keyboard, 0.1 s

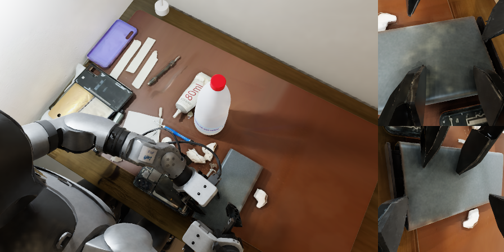R 79 695 7, -2 77 64, 45 -57 69, 79. L 55 719 43, 59 62 -51, -66 1 -75, 46. Camera 755, 1 95 32, 100 -1 0

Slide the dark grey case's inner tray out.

R> a2 f2 s4 k2 j1
